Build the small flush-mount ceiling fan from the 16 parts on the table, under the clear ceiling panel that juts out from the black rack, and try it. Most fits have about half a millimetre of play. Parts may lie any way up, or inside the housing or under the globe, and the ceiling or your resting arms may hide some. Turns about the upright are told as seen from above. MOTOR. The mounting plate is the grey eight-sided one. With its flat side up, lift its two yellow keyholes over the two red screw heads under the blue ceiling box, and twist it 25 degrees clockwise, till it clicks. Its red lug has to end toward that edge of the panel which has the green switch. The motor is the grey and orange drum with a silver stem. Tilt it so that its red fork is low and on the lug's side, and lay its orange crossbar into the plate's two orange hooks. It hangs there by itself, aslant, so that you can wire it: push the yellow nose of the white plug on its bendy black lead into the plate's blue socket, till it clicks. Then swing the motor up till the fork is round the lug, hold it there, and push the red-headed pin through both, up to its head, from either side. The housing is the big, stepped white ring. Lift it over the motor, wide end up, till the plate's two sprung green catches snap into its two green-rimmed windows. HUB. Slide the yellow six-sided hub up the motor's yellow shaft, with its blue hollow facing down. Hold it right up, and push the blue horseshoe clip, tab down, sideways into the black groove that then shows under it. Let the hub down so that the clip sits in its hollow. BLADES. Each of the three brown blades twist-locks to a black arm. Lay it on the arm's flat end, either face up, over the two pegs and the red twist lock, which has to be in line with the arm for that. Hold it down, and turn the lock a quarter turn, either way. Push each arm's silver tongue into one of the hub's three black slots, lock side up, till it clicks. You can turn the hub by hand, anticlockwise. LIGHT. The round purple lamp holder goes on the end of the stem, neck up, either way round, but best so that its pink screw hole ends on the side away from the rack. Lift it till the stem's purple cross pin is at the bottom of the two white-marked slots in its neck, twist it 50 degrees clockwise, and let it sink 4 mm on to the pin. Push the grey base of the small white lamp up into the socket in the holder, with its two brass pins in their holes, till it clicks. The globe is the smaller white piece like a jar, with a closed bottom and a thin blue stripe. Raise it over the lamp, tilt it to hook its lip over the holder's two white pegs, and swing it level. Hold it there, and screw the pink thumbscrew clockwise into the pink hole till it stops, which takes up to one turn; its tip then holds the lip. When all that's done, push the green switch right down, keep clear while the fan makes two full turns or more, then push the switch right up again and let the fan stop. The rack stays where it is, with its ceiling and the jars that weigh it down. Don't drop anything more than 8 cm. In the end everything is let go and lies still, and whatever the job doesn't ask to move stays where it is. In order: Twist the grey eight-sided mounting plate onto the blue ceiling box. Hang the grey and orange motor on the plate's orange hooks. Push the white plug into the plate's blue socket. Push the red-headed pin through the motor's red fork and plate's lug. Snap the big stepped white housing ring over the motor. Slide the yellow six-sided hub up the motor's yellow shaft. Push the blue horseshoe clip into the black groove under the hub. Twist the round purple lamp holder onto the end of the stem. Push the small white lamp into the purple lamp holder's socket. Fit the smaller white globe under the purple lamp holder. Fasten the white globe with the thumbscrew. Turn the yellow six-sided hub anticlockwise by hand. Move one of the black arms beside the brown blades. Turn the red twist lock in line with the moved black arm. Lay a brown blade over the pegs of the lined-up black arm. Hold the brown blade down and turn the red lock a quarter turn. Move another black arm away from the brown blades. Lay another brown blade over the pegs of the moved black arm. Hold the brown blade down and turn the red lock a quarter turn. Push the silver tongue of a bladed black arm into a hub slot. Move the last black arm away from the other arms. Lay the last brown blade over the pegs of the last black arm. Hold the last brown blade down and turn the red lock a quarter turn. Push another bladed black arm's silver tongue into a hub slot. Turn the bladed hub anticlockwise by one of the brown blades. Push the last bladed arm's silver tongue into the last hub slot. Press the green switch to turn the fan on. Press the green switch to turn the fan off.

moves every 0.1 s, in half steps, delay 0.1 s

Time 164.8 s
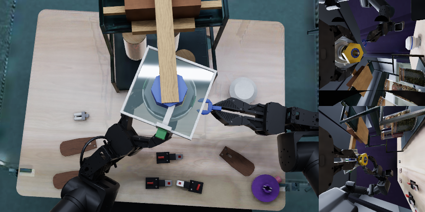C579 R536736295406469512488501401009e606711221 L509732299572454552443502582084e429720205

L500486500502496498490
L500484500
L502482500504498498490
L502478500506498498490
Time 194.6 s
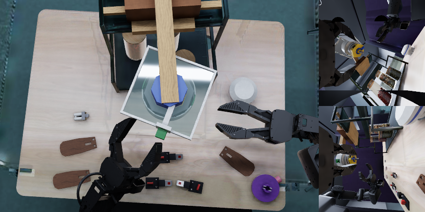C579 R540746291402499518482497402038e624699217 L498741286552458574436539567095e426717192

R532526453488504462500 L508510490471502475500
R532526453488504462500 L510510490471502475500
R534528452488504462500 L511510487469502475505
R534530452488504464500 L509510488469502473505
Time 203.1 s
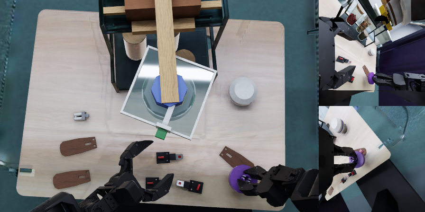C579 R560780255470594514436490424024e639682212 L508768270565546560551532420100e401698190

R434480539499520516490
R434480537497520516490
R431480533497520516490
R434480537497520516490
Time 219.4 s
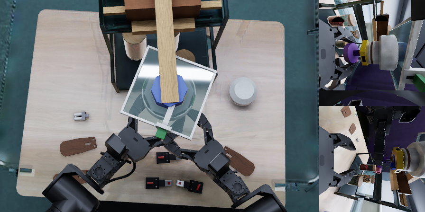C579 R510771296434521572574500567079e589717183 L513742303565509575576500435080e418713194

L500490500
L500488500
L500490500
L500492500
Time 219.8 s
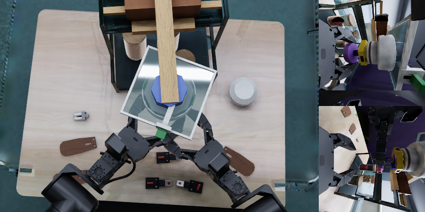C579 R510771296434521572574500567079e589717183 L513741303565509575576500435080e418713194

L500492502
L500492502
L500492502
L500492502
L500492502
L500492500
L500494500
L500500500
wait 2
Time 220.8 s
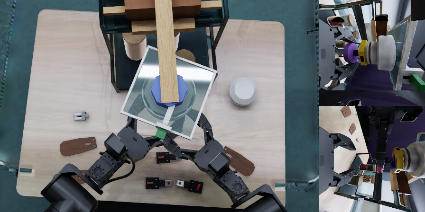C579 R510771296434521572574500567079e589717183 L513741303565509575576500435080e418713194

hold
hold
hold
L504500498498514500490
L506502496498528500490
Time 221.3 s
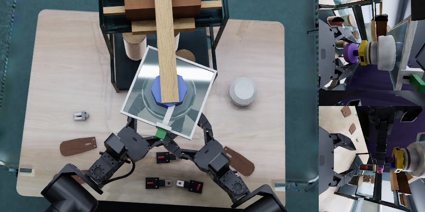C579 R510771296434521572574500567079e589717183 L513741303567509574574499433080e417713195

L500500498502536502490
L500500498502536502490
L500500498502536502490
L500500498500538502490
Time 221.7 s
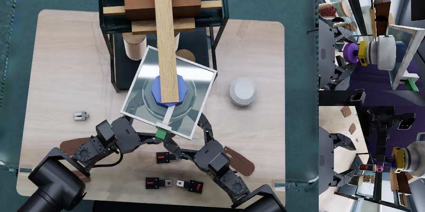C579 R510771296434521572574500567079e589717183 L514741301583509555555499417080e413711203

L500500500500538502490
L500500500500536500490
L500500500500536500490
L500502500500536500490
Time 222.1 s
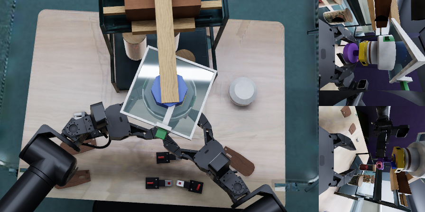C579 R510771296434521572574500567079e589717183 L515741299595510529530499405080e413711214

L500500502500532500490
L500500502500528500490
L500500502500520500490
L500500504500516500490
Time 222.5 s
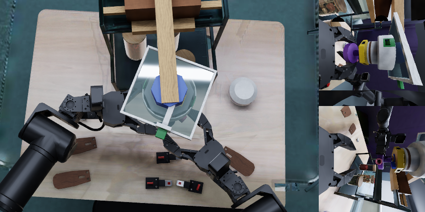C579 R510771296434521572574500567079e589717183 L515741298599510507507500400080e416712224

L500502500500514500490
L500500502498512500490
L500500502498506500490
hold
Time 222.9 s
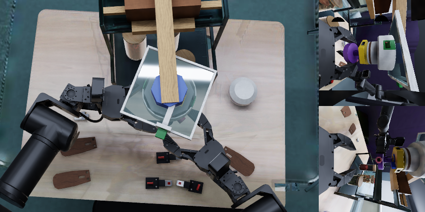C579 R510771296434521572574500567079e589717183 L515741298599510497497500400080e419712229

hold
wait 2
L500502500498496498490
L500504500
L500504498
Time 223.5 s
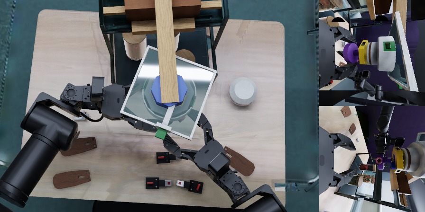C579 R510771296434521572574500567079e589717183 L515741298600509498498500400080e419712229

L498506502
L498510502
L496510502
L496508500
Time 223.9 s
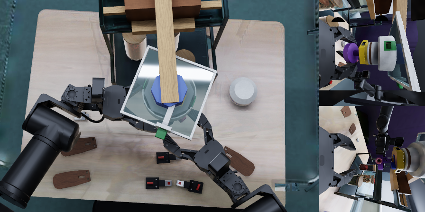C579 R510771296434521572574500567079e589717183 L515742298600508498498500400080e420713229

L496508500
L496506500
L496506500
L496506500
L498506500
L498506500
L498506500
L498506500
L498506500
L498506500
L498504500
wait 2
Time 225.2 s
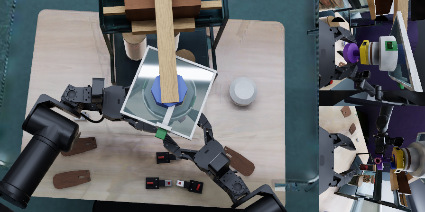C579 R510771296434521572574500567079e589717183 L515742298600509499499500400080e420713229

hold
L498502500
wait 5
L500504500
L500506500
L500506500
L500506500
L500506500
L500504500
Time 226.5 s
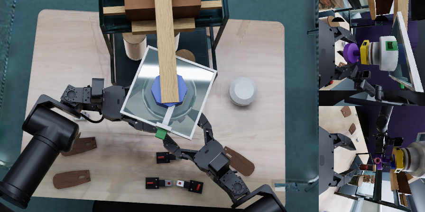C579 R510771296434521572574500567079e589717183 L515743298600509499499500400080e420713229

L500504500
L500506500
L500504500
L500504500
L500502500
L500498500
L500498500500498502514
L500498500500498502505
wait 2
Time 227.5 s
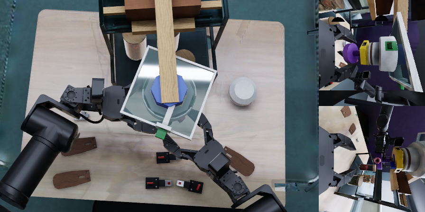C579 R510771296434521572574500567079e589717183 L515742299600510500500500400086e419713229

hold
hold
L490500498500502500507
L480498499500500498507
L452496504500500500506
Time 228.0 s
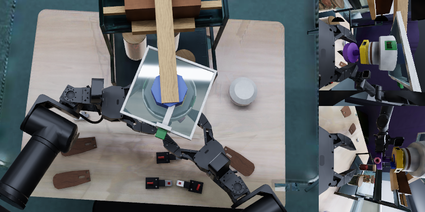C579 R510771296434521572574500567079e589717183 L514742298600510499499500400087e418712228

L434498501
L426496503500498504496
L432498501500498506495
L452504494501498518468
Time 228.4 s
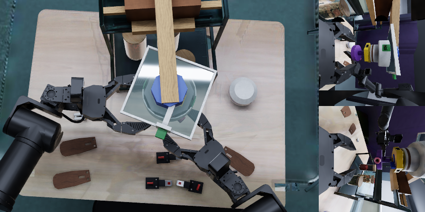C579 R510771296434521572574500567079e589717183 L501741298599511499499499400090e413709227

L470508491499498532470
L473512485500500536462
L473512487500500536476
L469522487498500536486
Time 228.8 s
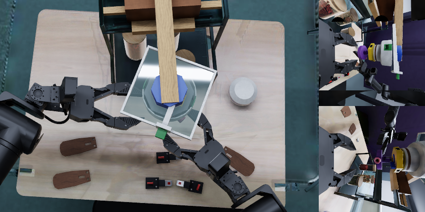C579 R510771296434521572574500567079e589717183 L494744297594533501502499400053e402700224

L467522487500500536495
L464528490500500538500
L462528492498500538500
L460532496498498536500
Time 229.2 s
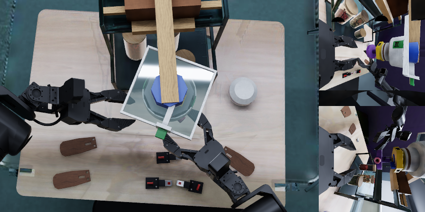C579 R510771296434521572574500567079e589717183 L486750296582557501503498400044e394691224

L458536496500498536500
L454542494498498536500
L452542498498498536500
L448544500498498534500
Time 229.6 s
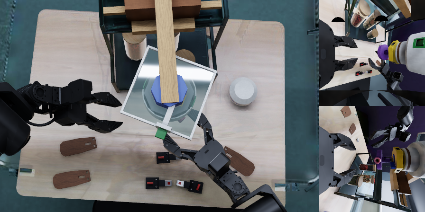C579 R510771296434521572574500567079e589717183 L476759295563577502507498400044e391685226

L448544502497500532500
L464530502499500522500
L468530503499498520500
L456540504497498524500
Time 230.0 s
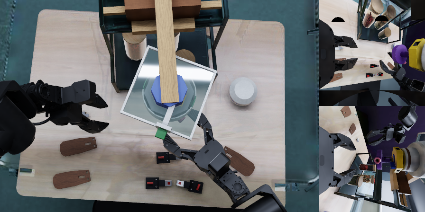C579 R510771296434521572574500567079e589717183 L465767296546589502508498400044e392685228

L460540504497498522500
L456540508499498522500
L452544508497498524500
L452542508497496522500
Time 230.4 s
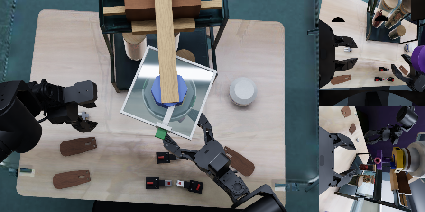C579 R510771296434521572574500567079e589717183 L455775298530596502510499401044e393686230

L476526503499498512500
L478520503498498510500
L476522505498498510500
L476522505498498510500
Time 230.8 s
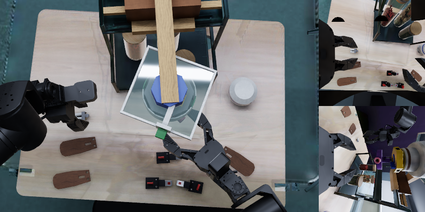C579 R510771296434521572574500567079e589717183 L449780299519598502512500401044e395688232

L480520505498500508500
L486516503498500506500
L488512503498500506500
L492510502
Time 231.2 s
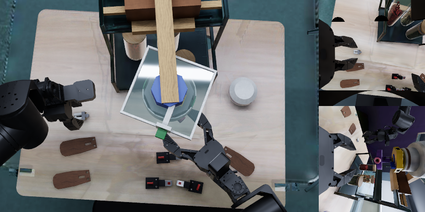C579 R510771296434521572574500567079e589717183 L445783300513599502512500401044e396689233

L494510502500498504500
L492508500
L496508500500500502500
L494508500498500502500
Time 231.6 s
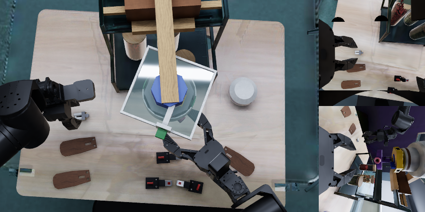C579 R510771296434521572574500567079e589717183 L443785301511599502513500401044e397690233

L496508500
L500504500
hold
hold
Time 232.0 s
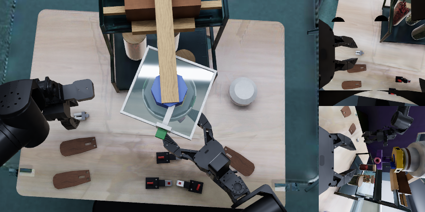C579 R510771296434521572574500567079e589717183 L442786301510600501514500401044e397690234

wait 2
L504522500500504502500
L506538502502508504500
L506540500500508502500
L502532500
L500526504502502502500
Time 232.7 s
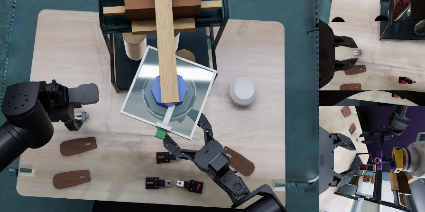C579 R510771296434521572574500567079e589717183 L443792301509600501509501400044e399693235

L502522502
L504518498
L502516498500502500500
L502514498
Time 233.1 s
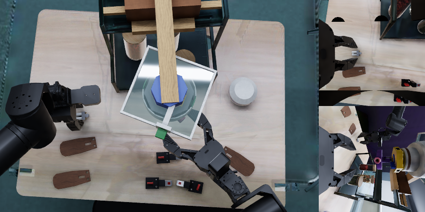C579 R510771296434521572574500567079e589717183 L443796302508600502508502400044e401695235

L500512498
L500512498
L500512498
L502510498
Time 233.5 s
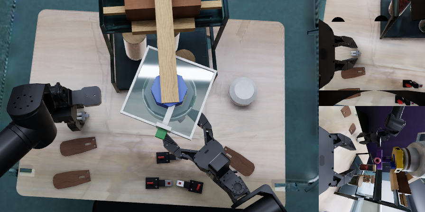C579 R510771296434521572574500567079e589717183 L443798302508600502508502400044e402695235

L500506500498500500482
L500502500500500500482
L500500502500500502486
L502500500500500500495
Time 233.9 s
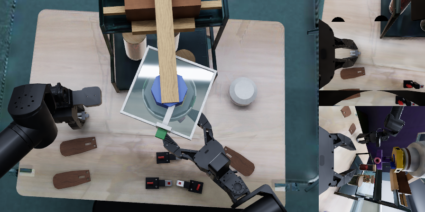C579 R510771296434521572574500567079e589717183 L443799302508600502508501400030e402696235

hold
hold
hold
hold
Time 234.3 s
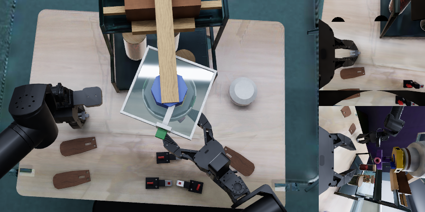C579 R510771296434521572574500567079e589717183 L443799302508600502507501400027e402696235

L498500500500500500486
L498500500500500500486
L498500500500500500488
L498500500500500500488
